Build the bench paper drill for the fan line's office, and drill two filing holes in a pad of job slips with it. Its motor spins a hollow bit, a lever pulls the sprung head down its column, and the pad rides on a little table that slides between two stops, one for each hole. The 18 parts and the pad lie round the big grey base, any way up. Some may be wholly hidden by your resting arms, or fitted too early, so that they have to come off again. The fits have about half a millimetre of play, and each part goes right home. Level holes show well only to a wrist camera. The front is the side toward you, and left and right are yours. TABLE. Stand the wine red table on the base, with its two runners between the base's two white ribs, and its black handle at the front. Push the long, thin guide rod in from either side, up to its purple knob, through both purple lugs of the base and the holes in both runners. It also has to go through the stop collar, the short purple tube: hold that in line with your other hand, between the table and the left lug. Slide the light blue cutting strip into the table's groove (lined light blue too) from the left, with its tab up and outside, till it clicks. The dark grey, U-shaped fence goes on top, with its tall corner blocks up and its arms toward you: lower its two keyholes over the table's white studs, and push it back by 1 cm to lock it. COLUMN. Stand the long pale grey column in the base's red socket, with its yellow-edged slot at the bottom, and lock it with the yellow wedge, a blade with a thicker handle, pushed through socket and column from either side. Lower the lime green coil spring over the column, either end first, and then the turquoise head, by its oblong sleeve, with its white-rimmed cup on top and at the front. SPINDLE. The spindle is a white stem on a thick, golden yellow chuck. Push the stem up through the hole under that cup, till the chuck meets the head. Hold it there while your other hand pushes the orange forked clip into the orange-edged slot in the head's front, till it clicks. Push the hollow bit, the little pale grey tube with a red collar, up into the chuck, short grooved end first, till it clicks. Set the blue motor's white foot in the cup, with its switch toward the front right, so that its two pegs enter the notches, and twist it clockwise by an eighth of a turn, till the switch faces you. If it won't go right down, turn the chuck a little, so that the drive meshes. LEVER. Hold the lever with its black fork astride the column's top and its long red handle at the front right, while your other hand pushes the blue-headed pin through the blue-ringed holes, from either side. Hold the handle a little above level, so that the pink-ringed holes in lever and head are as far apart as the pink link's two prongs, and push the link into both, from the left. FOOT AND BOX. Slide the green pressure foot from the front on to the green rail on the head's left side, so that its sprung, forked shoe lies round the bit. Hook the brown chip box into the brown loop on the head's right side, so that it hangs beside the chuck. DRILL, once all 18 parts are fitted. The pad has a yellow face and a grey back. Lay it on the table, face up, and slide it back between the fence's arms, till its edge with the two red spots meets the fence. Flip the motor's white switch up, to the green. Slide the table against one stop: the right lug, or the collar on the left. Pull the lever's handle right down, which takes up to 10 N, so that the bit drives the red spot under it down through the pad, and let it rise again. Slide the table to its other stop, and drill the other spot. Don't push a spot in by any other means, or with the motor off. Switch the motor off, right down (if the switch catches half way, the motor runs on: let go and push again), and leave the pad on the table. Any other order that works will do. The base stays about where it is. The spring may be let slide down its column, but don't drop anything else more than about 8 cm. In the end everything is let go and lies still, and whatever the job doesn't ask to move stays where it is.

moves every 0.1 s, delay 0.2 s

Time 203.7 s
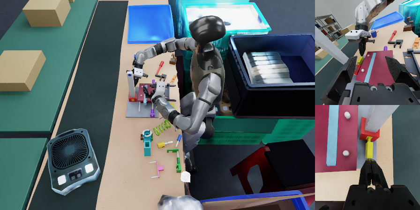C553 R464726456475581447404471501000e518678495 L487706442462521590588538528068e530684363

R501500491
R501500489
R501500487498498501500
R502501486498497501500
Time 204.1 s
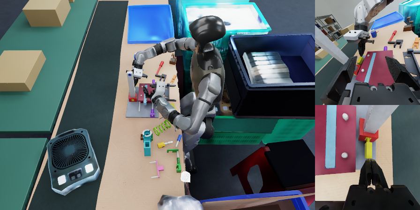C553 R463726456474582449404471502000e518678494 L487706442462521590588538528068e530684363

R503501486498497500500
R503501489499497500500
R503502495
R501500496
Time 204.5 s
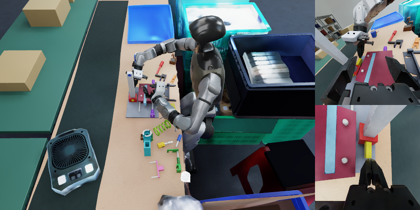C553 R464726453474581447405470501000e518678494 L487706442462521590588538528068e530684363

R501500496
R501500496
R501499496
R501499497
R501499497
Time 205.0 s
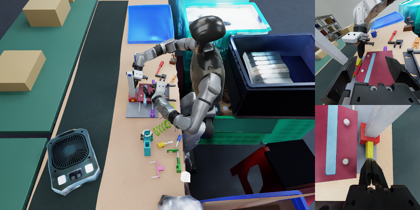C553 R464726453474581448405470501000e518678493 L487706442462521590588538528068e530684363

R500499497
R500499498
R500499498
hold
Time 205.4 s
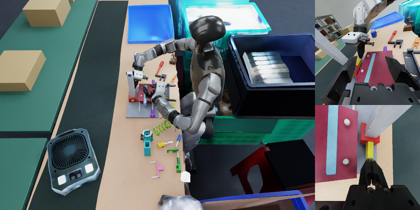C553 R464726452474581448405470500000e518678493 L487706442462521590588538528068e530684363

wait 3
R500500504
R500501507
R500501510
R499502512
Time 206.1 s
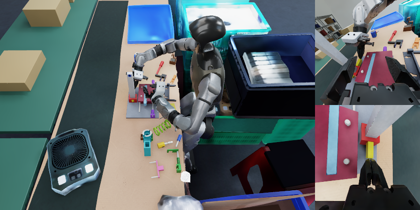C553 R464726452475581447405470499000e518678493 L487706442462521590588538528068e530684363

R499503514501503499500
R499504516501504498500
R499504517501505498500
R499504516502505499500
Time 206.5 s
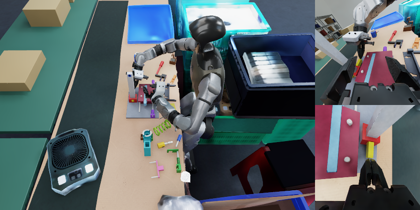C553 R464726453476580445405469497000e518678494 L487706442462521590588538528068e530684363

R499503514502504499500
R499502511501504499500
R498502510501503499500
R498503511501504499500
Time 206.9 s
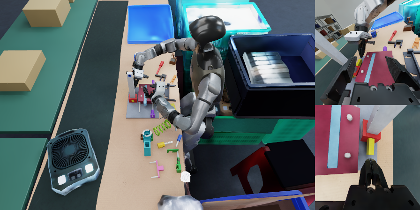C553 R464726454476580446405470498000e518678494 L487706442462521590588538528068e530684363

R498503511502504499500
R499502506
R500501504
R500500502
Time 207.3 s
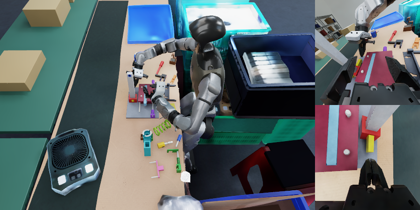C553 R464726456475581447404470500000e518678494 L487706442462521590588538528068e530684363

hold
hold
hold
L501501495497502500500
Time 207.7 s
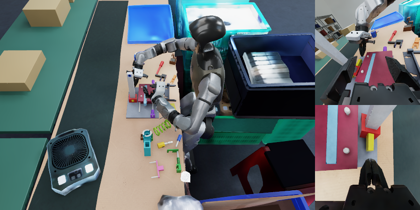C553 R464727457475581448404470501000e518678495 L487706442462521590588538528068e530683363

L503501489495503500500
L504500485493504501500
L505498486493504501500
L505497488494504501500
L505498488494505500500
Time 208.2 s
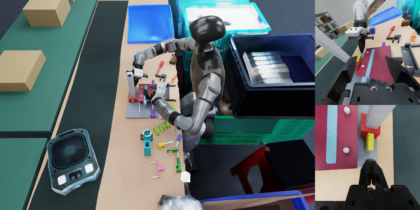C553 R464727457475581448404471501000e518678495 L488708436465529589589541521068e531680360

L504500486492505500500
L503499485491505500500
L503499487492505500500
L503500486492505500500
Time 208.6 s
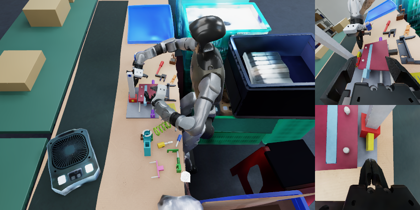C553 R464727457475581448404471501000e518678495 L490708431470538588589543512068e532675358

L503501485491505500500
L502500484490506501500
L502500488492505501500
L502501487491505501500
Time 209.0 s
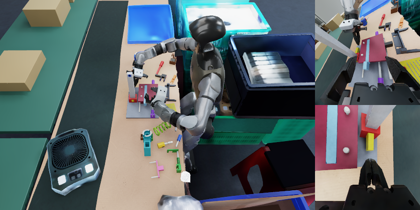C553 R464727457475581448404471501000e518678495 L491708426476548585590544501068e533671356

L502502485490505501500
L502502483488506501500
L501502487491505501500
L501503486491504501500
